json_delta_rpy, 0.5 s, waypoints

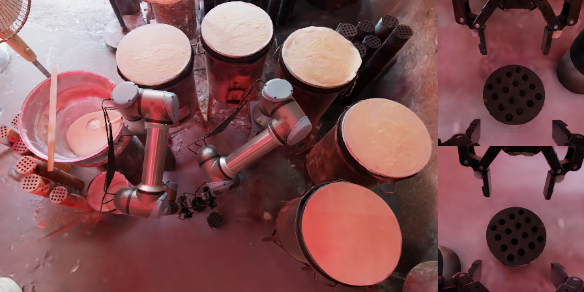R -284 30 102, -15 40 -91, 94 35 0, 88. L -323 133 103, 15 -40 -90, -94 -35 0, 87. Camera -571 -51 1834, 37 -1 -93, -3 -100 0

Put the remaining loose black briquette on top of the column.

{"right": {"position": {"x": -4.6, "y": 12.7, "z": -50.0}}, "left": {"position": {"x": 4.8, "y": -10.4, "z": -50.8}, "rotation": {"roll": 0.3, "pitch": 0.1, "yaw": -0.1}}}
